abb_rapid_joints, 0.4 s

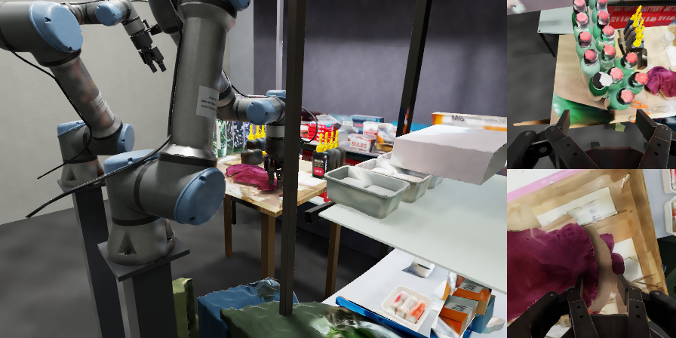R joints -67 -107 -119 -43 90 34, 505 -229 35, 0 0 -100, -20 -98 0, 50. L joints -44 -53 -112 -86 70 40, 371 368 419, 47 -2 -88, 2 -100 4, 87. Camera -199 -958 405, 61 74 -30, 77 -64 0
T_ROB_R: MoveAbsJ [-66.7,-107.2,-119.3,-43.4,90.1,34.2], vmax, fine, tool0;
T_ROB_R: g_MoveTo 49.8;
T_ROB_L: MoveAbsJ [-44.0,-53.5,-111.5,-85.6,69.6,40.1], vmax, fine, tool0;
T_ROB_L: g_MoveTo 87.4;

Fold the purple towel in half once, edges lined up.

T_ROB_R: MoveAbsJ [-66.7,-109.3,-120.3,-40.4,90.1,34.6], vmax, fine, tool0;
T_ROB_R: g_MoveTo 50.0;
